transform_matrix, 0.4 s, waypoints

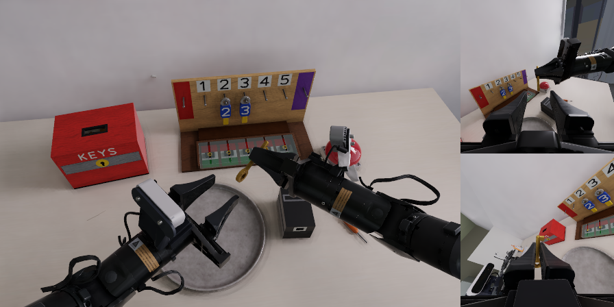R 322 -61 283, 67 74 -6, 35 -39 -85, 7. L 270 11 267, 63 -77 -6, -78 -63 -5, 45. Camera 14 24 698, 61 -7 -79, -12 -99 0
right matrix: 0.652 0.351 0.671 0.322 -0.550 -0.390 0.739 -0.061 0.521 -0.851 -0.061 0.283; gripper: 0.007
left matrix: 0.001 -0.777 0.629 0.270 -0.081 -0.627 -0.775 0.011 0.997 -0.050 -0.063 0.267; gripper: 0.045

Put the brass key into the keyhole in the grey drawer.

right matrix: 0.653 0.352 0.671 0.322 -0.550 -0.389 0.739 -0.061 0.521 -0.851 -0.061 0.283; gripper: 0.000
left matrix: 0.005 -0.777 0.630 0.270 -0.084 -0.628 -0.774 0.011 0.996 -0.049 -0.068 0.265; gripper: 0.043
